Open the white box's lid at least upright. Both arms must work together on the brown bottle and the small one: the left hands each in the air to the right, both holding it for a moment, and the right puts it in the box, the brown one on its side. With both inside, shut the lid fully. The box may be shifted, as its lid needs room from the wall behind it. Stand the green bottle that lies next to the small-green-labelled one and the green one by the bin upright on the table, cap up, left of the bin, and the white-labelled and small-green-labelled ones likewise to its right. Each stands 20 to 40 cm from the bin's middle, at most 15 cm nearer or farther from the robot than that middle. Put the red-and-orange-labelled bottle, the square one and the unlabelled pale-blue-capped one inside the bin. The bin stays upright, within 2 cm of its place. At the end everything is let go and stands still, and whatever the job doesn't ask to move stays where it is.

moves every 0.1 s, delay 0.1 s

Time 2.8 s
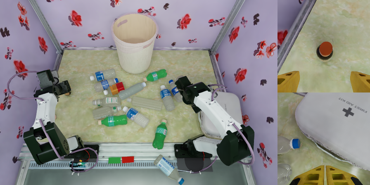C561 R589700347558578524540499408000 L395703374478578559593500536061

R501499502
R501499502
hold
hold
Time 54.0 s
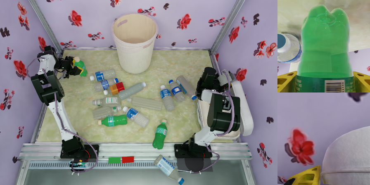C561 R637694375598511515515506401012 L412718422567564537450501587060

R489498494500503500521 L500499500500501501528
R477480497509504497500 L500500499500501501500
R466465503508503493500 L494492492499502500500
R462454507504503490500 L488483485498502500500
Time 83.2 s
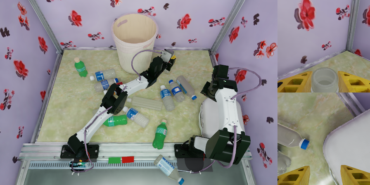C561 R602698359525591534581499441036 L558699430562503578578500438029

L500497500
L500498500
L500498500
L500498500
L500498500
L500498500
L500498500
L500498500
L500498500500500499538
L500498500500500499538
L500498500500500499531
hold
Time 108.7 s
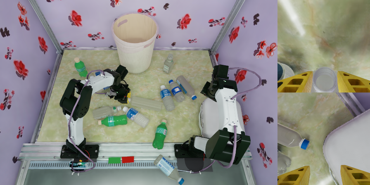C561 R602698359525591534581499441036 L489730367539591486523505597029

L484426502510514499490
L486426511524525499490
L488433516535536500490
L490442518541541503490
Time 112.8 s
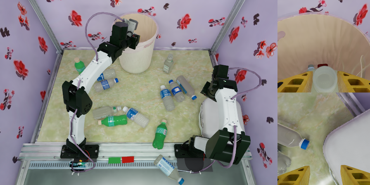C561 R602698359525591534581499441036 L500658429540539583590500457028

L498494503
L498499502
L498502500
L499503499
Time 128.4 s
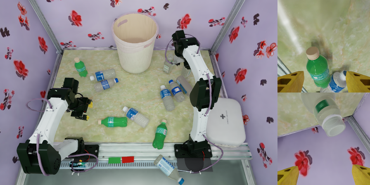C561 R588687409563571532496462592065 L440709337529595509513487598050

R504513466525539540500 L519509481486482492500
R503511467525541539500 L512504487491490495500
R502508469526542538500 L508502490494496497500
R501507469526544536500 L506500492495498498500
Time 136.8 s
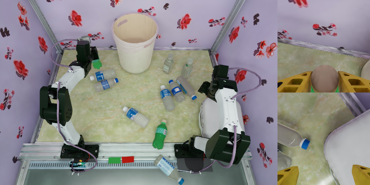C561 R602698360524591534581500442065 L434686430491542590599493514029

L493529508508500507490
L493525505507500504490
L493519504506499503490
L493506504507499503490
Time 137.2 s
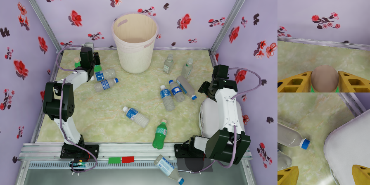C561 R602698360524591534581500442065 L434698431490542590599498512029

L493498505507499503490
L493496504507499503490
L493497503506499502490
L493498503505499502490
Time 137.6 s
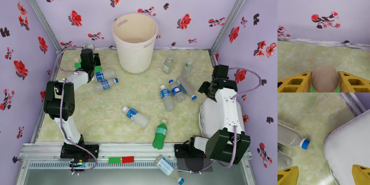C561 R602698360524591534581500442065 L434699432490541591599498511029

L493499503505499502490
L493498503504499502490
L495496503504499502490
L497496502503499501490
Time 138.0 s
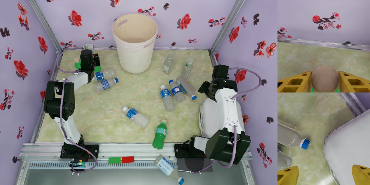C561 R602698360524591534581500442065 L433700432490539591599499512029

L499497501
L500497501
L500497501
hold
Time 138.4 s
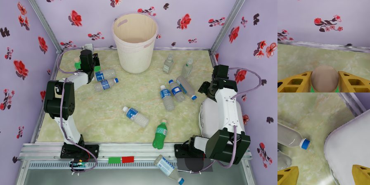C561 R602698360524591534581500442065 L432699432488537592599500512029

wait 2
L501499500500500500531
L500499500500500500531
L500499500500500500526
hold
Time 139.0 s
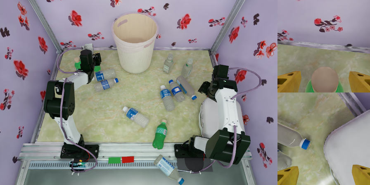C561 R602698360524591534581500442065 L432699432488537592599500512058

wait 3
L500500500
L500501500
L502496488499500500500
L504491476498500500500
L506480459
L508463448499499500500
L510454444
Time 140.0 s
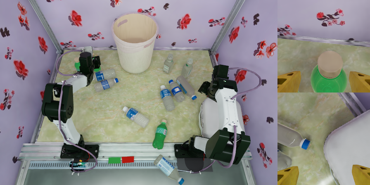C561 R602698360524591534581500442065 L431699425487539591599502514058

L513459443501500499500
L511477452499501498500
L509492462498501498500
L506502477497500498500
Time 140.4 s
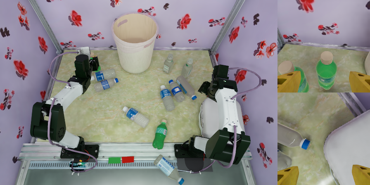C561 R602698360524591534581500442065 L434683411488533593599501513058

L505506485496500498500
L504504490497500498500
L504502491498500498500
L504500492
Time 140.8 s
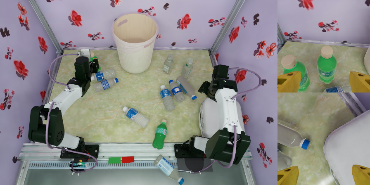C561 R602698360524591534581500442065 L434684408487535593599502513058

L504500492
L503499493
L502499495
L501500497
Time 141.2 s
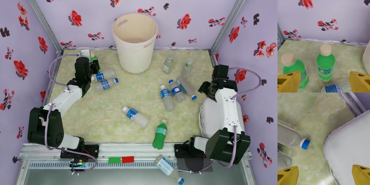C561 R602698360524591534581500442065 L435684407488536593599501512058

hold
hold
hold
hold
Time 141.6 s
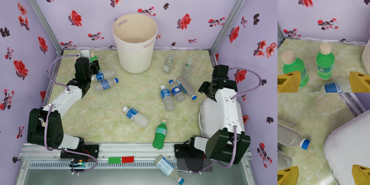C561 R602698360524591534581500442065 L435684406488537592599500513058

hold
hold
hold
hold
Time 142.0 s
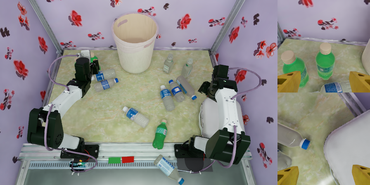C561 R602698360524591534581500442065 L435684406488537592599500513058

hold
hold
hold
hold
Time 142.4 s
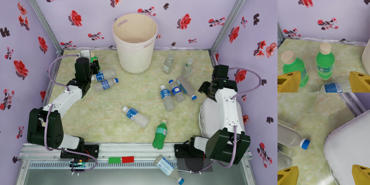C561 R602698360524591534581500442065 L435684406488537592599500513058

hold
hold
hold
hold
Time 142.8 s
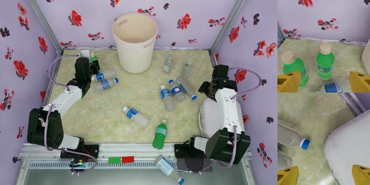C561 R602698360524591534581500442065 L435684406488537592599500513058

done
